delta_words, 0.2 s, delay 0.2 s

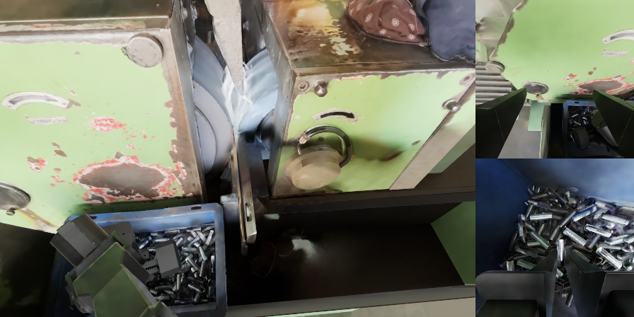R -216 563 140, -25 92 28, 92 14 38, 7. L -363 229 146, -5 63 78, 100 -1 7, 86. Camera 640, 0 80 61, 100 0 0

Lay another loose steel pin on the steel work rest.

R right 19 up 39 away 10 tipaway 1 cw 2 tipright 3 close 7 L right 0 tipaway 0
